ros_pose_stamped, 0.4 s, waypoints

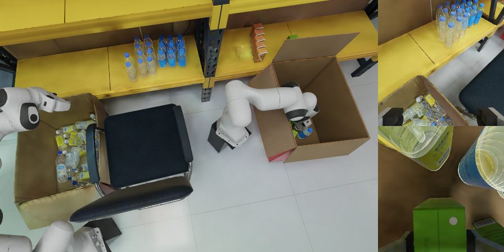R -261 -1061 104, 8 11 -99, -99 13 -6, 40. L 574 152 755, 19 -46 -87, -92 -39 1, 73. Camera -223 -28 1734, 26 -22 -94, -63 -77 0
right_pose: {position: {x: -0.2608, y: -1.0607, z: 0.1040}, orientation: {x: -0.659, y: 0.749, z: 0.015, w: 0.066}}
right_gripper: {position: 0.0397}
left_pose: {position: {x: 0.5741, y: 0.1519, z: 0.7553}, orientation: {x: 0.805, y: -0.534, z: 0.215, w: 0.146}}
left_gripper: {position: 0.0728}

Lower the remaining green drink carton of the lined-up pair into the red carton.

right_pose: {position: {x: -0.2546, y: -1.0596, z: 0.0932}, orientation: {x: -0.663, y: 0.745, z: 0.021, w: 0.068}}
right_gripper: {position: 0.0000}
left_pose: {position: {x: 0.5741, y: 0.1519, z: 0.7553}, orientation: {x: 0.804, y: -0.535, z: 0.214, w: 0.145}}
left_gripper: {position: 0.0739}
